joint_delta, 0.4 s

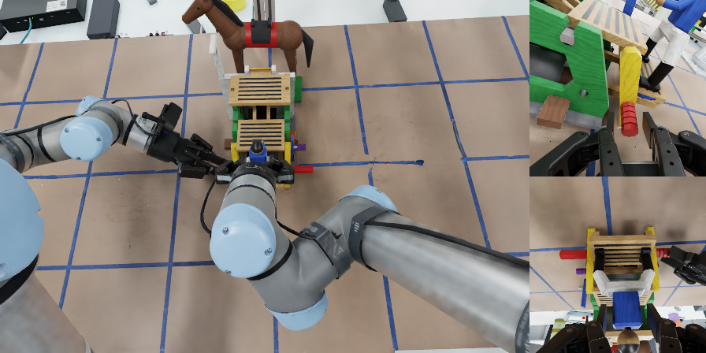R joints 129 -74 119 -173 -117 211, 478 20 185, 71 -2 -71, 4 100 1, 49. L joints -80 -123 -104 -84 37 109, 527 117 60, -24 -86 -45, -91 4 42, 34. Camera 175 -20 791, 40 4 -91, -2 -100 -5

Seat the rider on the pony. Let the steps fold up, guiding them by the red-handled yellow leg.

R497509498492502497501 L496497496509497495501
